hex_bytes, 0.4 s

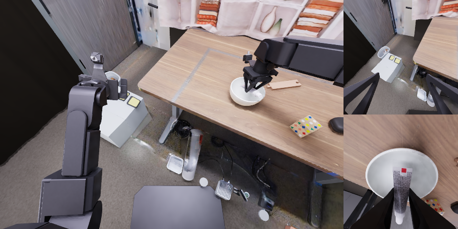R 322 441 393, 1 99 -14, 98 2 19, 31. L -231 374 370, -5 54 84, 99 13 -2, 99. Base. Camera 518, -1 85 52, 100 1 0

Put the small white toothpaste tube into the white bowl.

8278778A17CD800810809800800800800800800020800800800
